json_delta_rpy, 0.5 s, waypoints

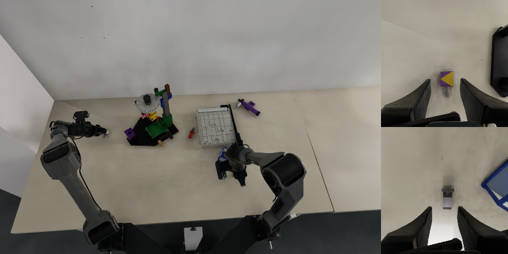R 224 -240 7, 1 -27 -96, 100 8 -1, 36. L 483 421 11, 42 -40 -81, -22 -92 33, 42. Camera -130 5 992, 53 -3 -85, -6 -100 0

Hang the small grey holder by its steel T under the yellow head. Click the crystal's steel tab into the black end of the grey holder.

{"right": {"position": {"x": 3.9, "y": -4.4, "z": -20.9}, "rotation": {"roll": 0.7, "pitch": -0.9, "yaw": -0.4}, "grip": 0.35}, "left": {"position": {"x": 9.4, "y": -12.1, "z": -23.2}, "rotation": {"roll": -0.2, "pitch": 0.2, "yaw": 0.3}, "grip": 0.43}}
